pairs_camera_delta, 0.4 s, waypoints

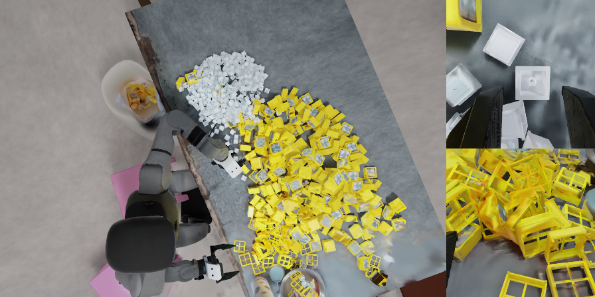R 39 386 903, 95 -10 28, 13 99 -11, 82. L 17 67 1032, 20 35 91, -76 65 -8, 29. Camera 1062, 0 -9 -100

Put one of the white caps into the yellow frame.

L: position x=+4 y=+3 z=+9 rotation rx=+0.6 ry=+0.6 rz=+0.0 grip=-1
